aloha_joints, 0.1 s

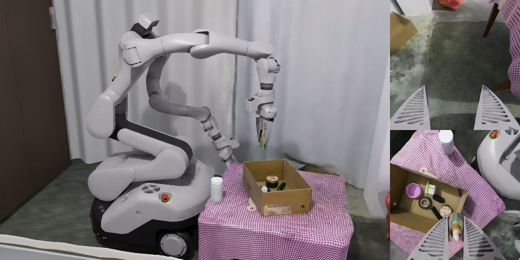R joints 58 -10 -128 -51 -93 73 -38, 586 -152 221, -1 0 -100, -66 75 0, 31. L joints 67 1 1 -102 1 55 0, 433 230 -143, 50 1 -86, -2 -100 -2, 119. Base. Camera 678 -1847 878, -22 91 -34, 97 23 0
[1.167, 0.009, 0.015, -1.788, 0.014, 0.965, 0.000, 0.99, 1.004, -0.171, -2.234, -0.888, -1.629, 1.267, -0.672, 0.26, 0.000, 0.000, 0.000]

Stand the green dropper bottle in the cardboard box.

[1.167, 0.009, 0.015, -1.788, 0.014, 0.965, 0.000, 0.99, 1.018, -0.183, -2.238, -0.892, -1.618, 1.275, -0.668, 0.21, 0.000, 0.000, -0.001]
